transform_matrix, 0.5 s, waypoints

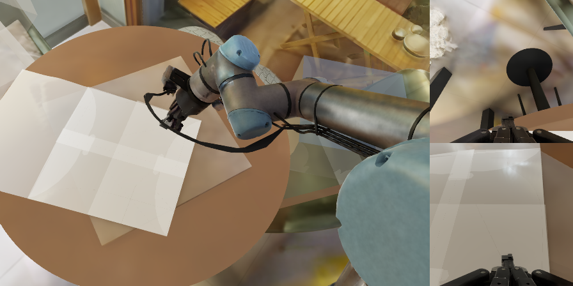R 593 -92 47, 11 44 -89, 85 -51 -14, 0. L 634 388 18, -33 -47 -82, 82 -57 0, 1. Camera 217 52 751, 36 -31 -88, -36 -91 18
right matrix: 0.513 0.851 0.111 0.593 0.744 -0.505 0.438 -0.092 0.429 -0.142 -0.892 0.047; gripper: 0.000
left matrix: 0.467 0.822 -0.327 0.634 0.674 -0.570 -0.469 0.388 -0.572 -0.001 -0.820 0.018; gripper: 0.001

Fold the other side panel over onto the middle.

right matrix: 0.515 0.851 0.106 0.592 0.745 -0.505 0.435 -0.092 0.424 -0.145 -0.894 0.045
left matrix: 0.466 0.822 -0.328 0.630 0.672 -0.570 -0.473 0.383 -0.576 0.000 -0.818 0.059; gripper: 0.000
